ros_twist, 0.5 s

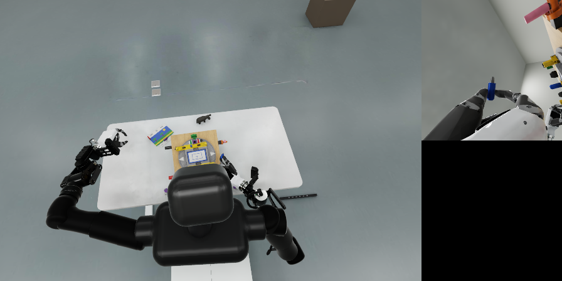R 334 -113 198, 75 30 59, 34 59 -73, 10, tips -3 147 194, -4 162 211, -20 118 166, -41 123 160, -62 131 156. L 491 372 172, 31 -61 -73, 94 10 31, 25, tips 13 120 201, 14 165 216, 27 115 170, 49 119 164, 70 124 158. Camera -108 -35 1151, 49 -3 -87, -8 -100 -1

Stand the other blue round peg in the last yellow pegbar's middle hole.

right_twist: {linear: {x: -0.012, y: 0.065, z: -0.002}, angular: {x: 0.48, y: 0.51, z: 0.06}}
right_gripper: {position: 0.000}
right_thumb: {thumb_x: 0.000, thumb_y: 0.000, thumb_z: 0.000}
right_index: {index_x: 0.000, index_y: 0.000, index_z: 0.000}
right_middle: {middle_x: 0.000, middle_y: 0.000, middle_z: 0.000}
right_ring: {ring_x: 0.000, ring_y: 0.000, ring_z: 0.000}
right_little: {little_x: 0.000, little_y: 0.000, little_z: 0.000}
left_twist: {linear: {x: 0.023, y: 0.060, z: -0.002}, angular: {x: 0.66, y: -0.07, z: -0.20}}
left_gripper: {position: 0.030}
left_thumb: {thumb_x: 0.000, thumb_y: 0.000, thumb_z: 0.000}
left_index: {index_x: 0.000, index_y: 0.000, index_z: 0.000}
left_middle: {middle_x: 0.000, middle_y: 0.000, middle_z: 0.000}
left_ring: {ring_x: 0.000, ring_y: 0.000, ring_z: 0.000}
left_little: {little_x: 0.000, little_y: 0.000, little_z: 0.000}
